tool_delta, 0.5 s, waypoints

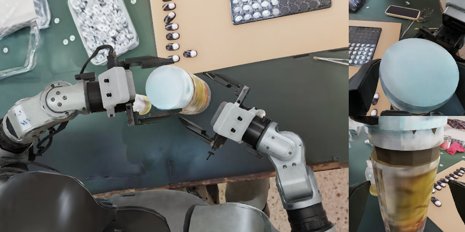R -137 640 41, -87 10 49, 49 1 87, 82. L -164 576 55, 90 41 14, 16 -1 -99, 72. Camera 767, -27 96 1, 96 27 0

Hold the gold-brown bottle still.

R500495518486500502500 L483500507500499500459
